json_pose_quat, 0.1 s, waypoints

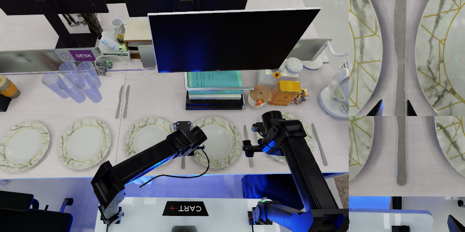R 224 -297 122, -2 0 -100, 2 -100 0, 86. L 259 12 72, 25 1 -97, 1 -100 -1, 24. Camera 7 11 927, 43 4 -90, 0 -100 -4
{"right": {"position": [0.224, -0.297, 0.122], "rotation": [0.002, 1.000, 0.010, -0.008], "gripper": 0.086}, "left": {"position": [0.259, 0.012, 0.072], "rotation": [0.003, -0.992, -0.004, -0.127], "gripper": 0.024}}

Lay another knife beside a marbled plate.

{"right": {"position": [0.220, -0.297, 0.127], "rotation": [0.003, 1.000, 0.010, -0.010], "gripper": 0.088}, "left": {"position": [0.259, 0.012, 0.073], "rotation": [0.001, -0.992, -0.006, -0.129], "gripper": 0.025}}
